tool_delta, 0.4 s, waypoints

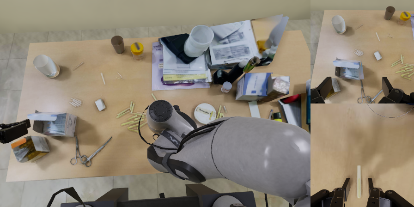R 14 825 134, 0 100 0, 20 0 -98, 36. L -380 452 90, -2 87 49, 100 -1 6, 88. Camera 839, 0 95 31, 100 0 0

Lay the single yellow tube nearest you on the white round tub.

R500500510500500500500
